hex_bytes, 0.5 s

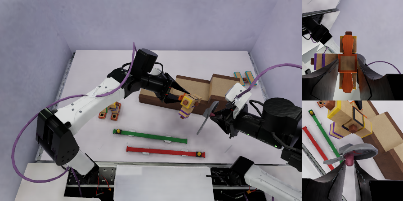R 196 534 253, -65 42 64, 67 -9 74, 14. L 106 554 345, 88 48 0, 40 -74 55, 31. Camera 836, -2 86 51, 100 2 0

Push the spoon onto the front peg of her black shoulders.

7EA8278B2822814852FFF7FF7FF7FE81380C801FFF
